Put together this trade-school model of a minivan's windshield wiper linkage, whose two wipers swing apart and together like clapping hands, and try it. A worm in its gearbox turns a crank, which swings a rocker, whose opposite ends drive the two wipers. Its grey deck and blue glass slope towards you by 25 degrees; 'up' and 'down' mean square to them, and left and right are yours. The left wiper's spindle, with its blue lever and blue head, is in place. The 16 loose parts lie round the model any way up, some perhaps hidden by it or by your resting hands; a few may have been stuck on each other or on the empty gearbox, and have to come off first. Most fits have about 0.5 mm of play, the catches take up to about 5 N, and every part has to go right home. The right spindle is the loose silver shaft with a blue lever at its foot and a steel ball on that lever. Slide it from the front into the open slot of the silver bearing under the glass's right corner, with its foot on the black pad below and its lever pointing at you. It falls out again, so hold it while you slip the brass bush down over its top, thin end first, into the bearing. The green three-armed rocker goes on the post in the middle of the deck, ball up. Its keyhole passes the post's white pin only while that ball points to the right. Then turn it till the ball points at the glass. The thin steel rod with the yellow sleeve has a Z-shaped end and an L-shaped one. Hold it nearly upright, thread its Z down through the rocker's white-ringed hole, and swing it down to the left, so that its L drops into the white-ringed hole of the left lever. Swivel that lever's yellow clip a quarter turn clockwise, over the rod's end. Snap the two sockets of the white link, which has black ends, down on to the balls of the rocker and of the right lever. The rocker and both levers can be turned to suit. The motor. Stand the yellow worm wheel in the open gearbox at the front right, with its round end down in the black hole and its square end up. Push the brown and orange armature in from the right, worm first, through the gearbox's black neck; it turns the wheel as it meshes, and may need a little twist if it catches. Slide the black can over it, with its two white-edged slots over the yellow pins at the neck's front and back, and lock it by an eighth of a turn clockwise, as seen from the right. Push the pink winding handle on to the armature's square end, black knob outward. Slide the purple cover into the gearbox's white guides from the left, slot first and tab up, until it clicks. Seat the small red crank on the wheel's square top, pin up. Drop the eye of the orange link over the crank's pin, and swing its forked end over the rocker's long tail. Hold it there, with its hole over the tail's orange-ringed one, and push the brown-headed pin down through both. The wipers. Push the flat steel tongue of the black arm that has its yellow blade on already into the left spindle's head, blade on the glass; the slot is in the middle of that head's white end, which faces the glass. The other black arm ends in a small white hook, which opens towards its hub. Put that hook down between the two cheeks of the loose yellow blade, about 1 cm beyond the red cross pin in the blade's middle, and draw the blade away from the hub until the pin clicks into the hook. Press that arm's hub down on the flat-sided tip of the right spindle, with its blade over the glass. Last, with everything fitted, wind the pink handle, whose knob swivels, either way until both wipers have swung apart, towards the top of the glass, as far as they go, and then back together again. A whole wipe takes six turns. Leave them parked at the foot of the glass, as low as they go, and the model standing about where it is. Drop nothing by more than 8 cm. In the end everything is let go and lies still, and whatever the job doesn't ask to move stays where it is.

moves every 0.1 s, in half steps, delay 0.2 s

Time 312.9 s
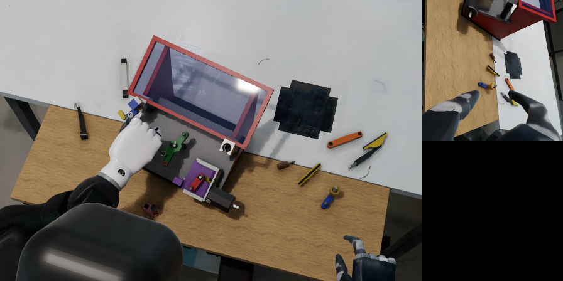C566 R561774318474561575527430566035e569788212 L464788382488574566573462556011e396800334

L498502507488506489493e493504492
L495502510489506491493e490504491
L496506508488508489493
L500506506488508489493
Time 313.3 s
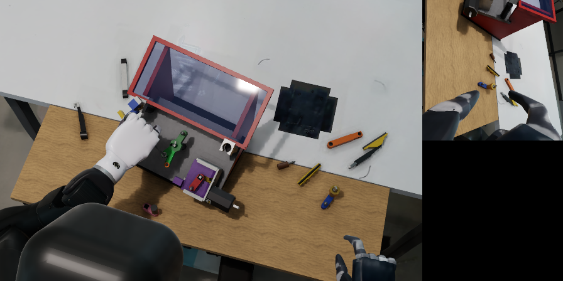C566 R561774318474561575527430566035e569788212 L464789383497582557572462558011e395801332

L497504510489506491493
L497504510489508491493
L495504510489508491493
L494500508494504496493
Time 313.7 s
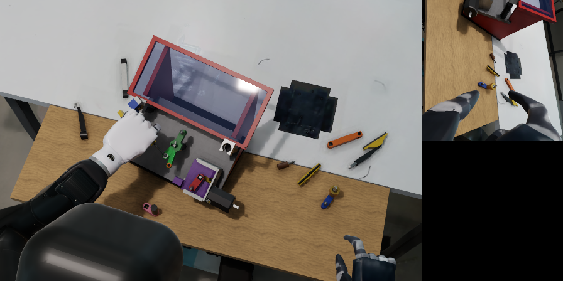C566 R561774318474561575527430566035e569788212 L465791383506586550573462557011e393800332

L495498504
hold
hold
hold
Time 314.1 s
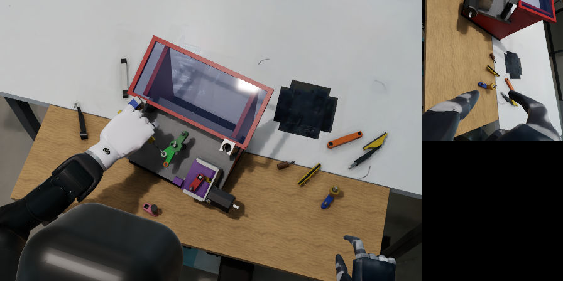C566 R561774318474561575527430566035e569788212 L464791385509588547573462557011e391799332

hold
L500500500497502499493
L501504502495502498493
L499506503494502496493
L499508503494504496493
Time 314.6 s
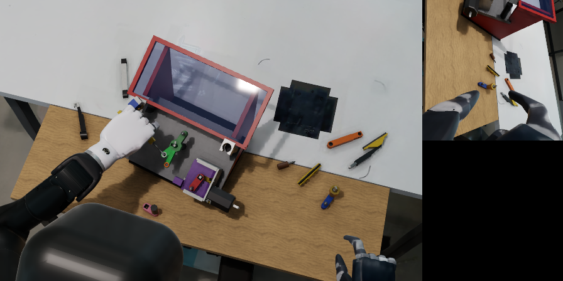C566 R561774318474561575527430566035e569788212 L465792384511588545573462557011e390799332

L499506503495502498493
L497506503495502498493
L501504502494502496493
L499504503495502498493
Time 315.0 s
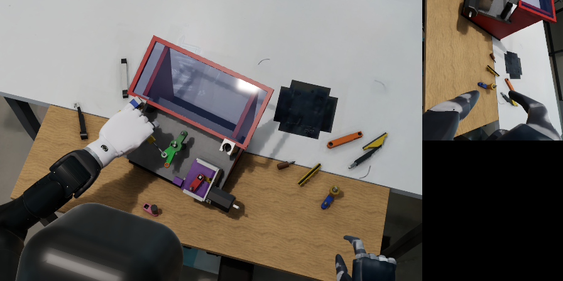C566 R561774318474561575527430566035e569788212 L465792385514589543573462556011e389799332

L499506503494502496493
L501508502492504494493
L501510502492504494493
L501506502492504496493
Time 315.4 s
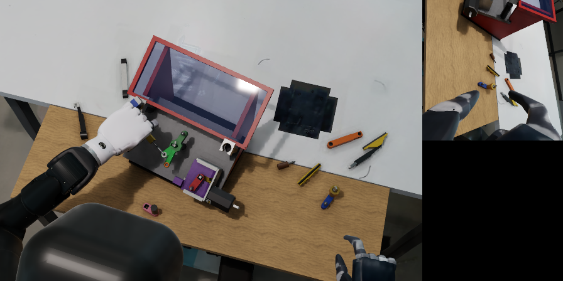C566 R561774318474561575527430566035e569788212 L465793385517590539573462556011e388799332

hold
hold
L500506500
L500506500
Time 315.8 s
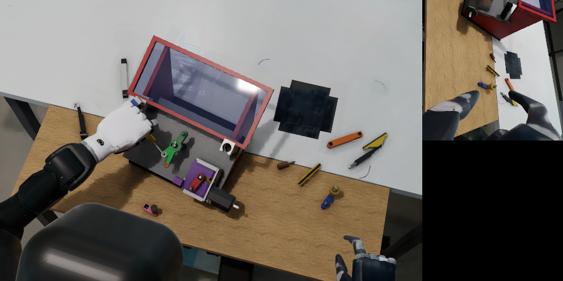C566 R561774318474561575527430566035e569788212 L465793385520591536573462556011e388799331

L500504500
hold
hold
L502502499499500498526
L502502499499500498526
L500502500500500500515
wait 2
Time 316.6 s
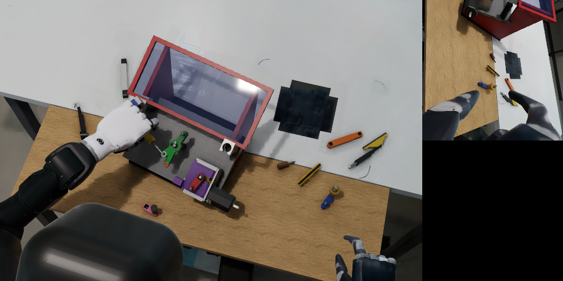C566 R561774318474561575527430566035e569788212 L464794386520591535573462557026e388799331

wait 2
L499492496
L498486494
L496476493
L493468492
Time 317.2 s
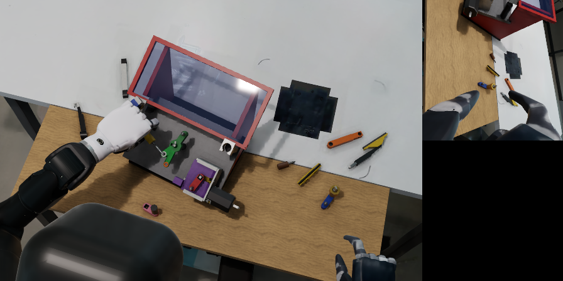C566 R561774318474561575527430566035e569788212 L464794385520592535574462556026e388798331

L494474496
L498482501
L499494503
L499496503
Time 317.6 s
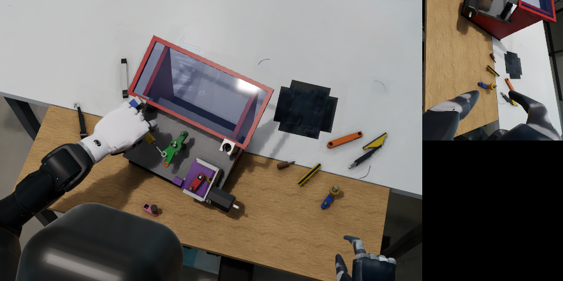C566 R561774318474561575527430566035e569788212 L464791383520592534574463556026e387797332

L499494503
L499496503
hold
hold
hold
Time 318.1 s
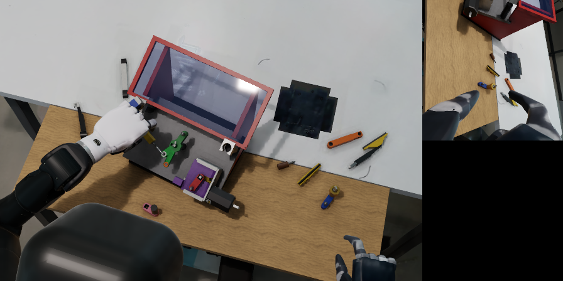C566 R561774318474561575527430566035e569788212 L464790383520592535574463556026e387797333

L495488498504500507500
L489476493510502511500
L489474499519506519500
L487486505526506527500
L487494506525508530500
L489496504525508530500e479466518
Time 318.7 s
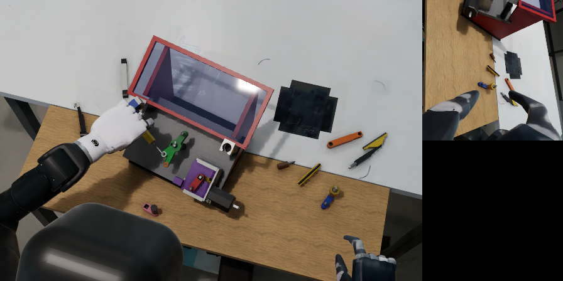C566 R561774318474561575527430566035e569788212 L461787383512590542578465553026e385794335

L487494506527506529500e479464518
L487494505526508531500
L487494505526508531500
L487494506527508529500
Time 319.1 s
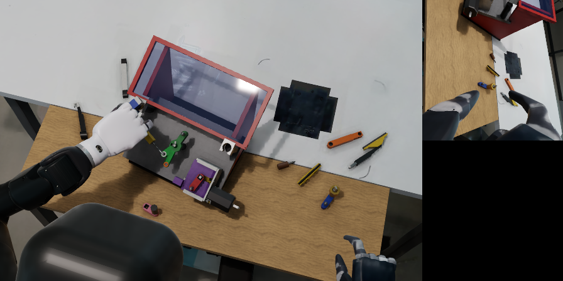C566 R561774318474561575527430566035e569788212 L459786384498583556586473544026e382788338

L489496506525508530500
L489498504525508530500e480460515
L489494504525508530500e479454518
L486494507525508530500
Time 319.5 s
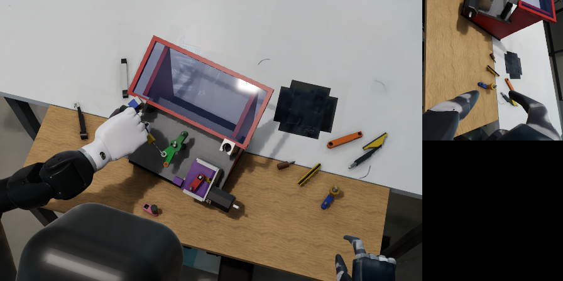C566 R561774318474561575527430566035e569788212 L456786386484568571593486534027e379783341

L487494511524506528500
L487502513522506526500
L492506513513506514500e482464510
L496510512504502505500e482462508
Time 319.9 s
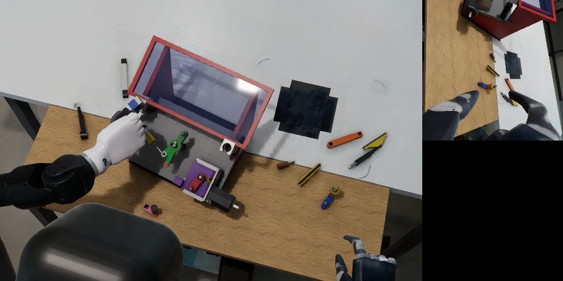C566 R561774318474561575527430566035e569788212 L453785388477554581595497530027e376777343

L491506516
L495504516
L494506515
L494508513
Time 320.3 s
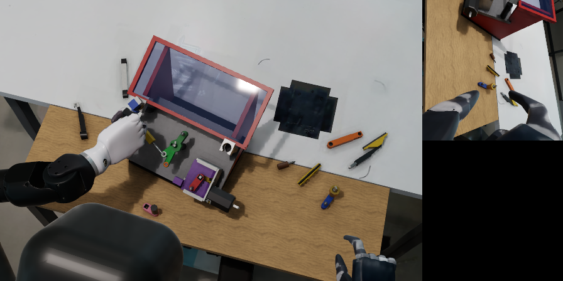C566 R561774318474561575527430566035e569788212 L452786390476550583596500528027e374773344

L496506508e494488502
L499504503e497488503
hold
hold
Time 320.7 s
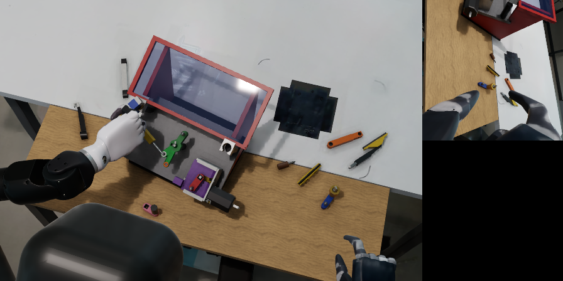C566 R561774318474561575527430566035e569788212 L452787391476550583596500528027e373772344

hold
hold
hold
hold
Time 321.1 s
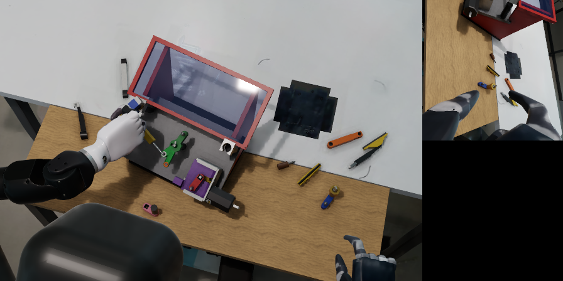C566 R561774318474561575527430566035e569788212 L452787391476550583596500528027e373771344

hold
L498504507
L496508512
L495508510
L494508508
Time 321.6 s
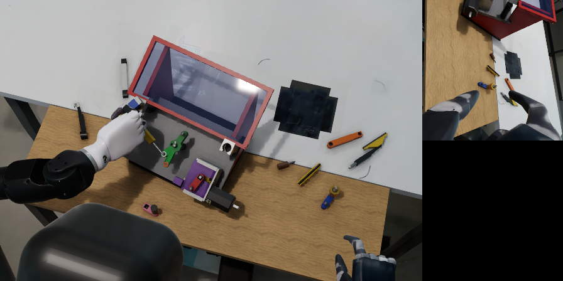C566 R561774318474561575527430566035e569788212 L452787393476549584596500528027e373771344

L497508510501502502500
L495508510e494490502
L493510511
L493510511
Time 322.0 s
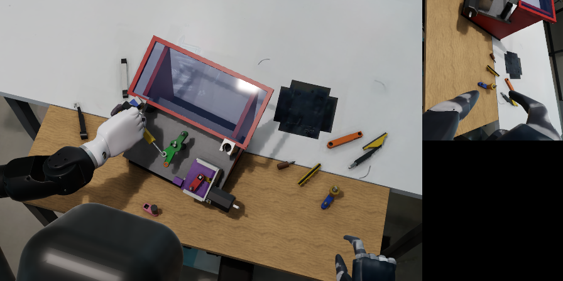C566 R561774318474561575527430566035e569788212 L451788394477549584596500527027e373770344

L495504510
L498502505500498500480
L499504503498498501480
L500502500498500501492
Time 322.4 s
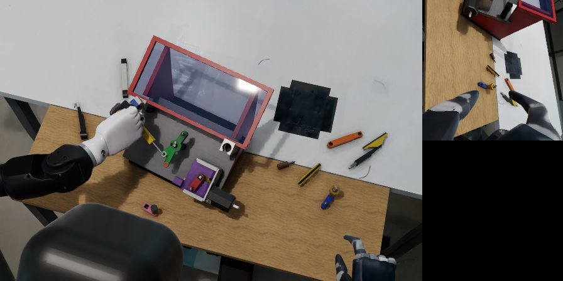C566 R561774318474561575527430566036e569788212 L450790396476549584596500527022e372770344

hold
hold
hold
L501502497500500500491
L500502500500500500491
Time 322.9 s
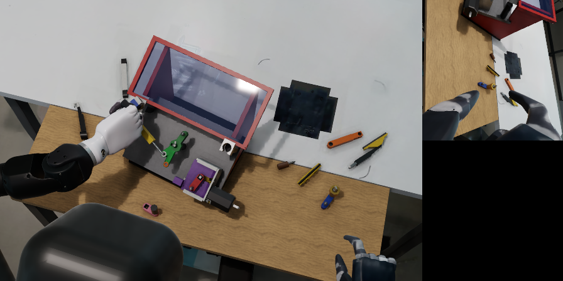C566 R561774318474561575527430566036e569788212 L450790396476549584596500527011e372770344

L500502500500500500495
L500500500500500500495
L500500500500500500495
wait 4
L502498499504514505495
L503496501506528511495
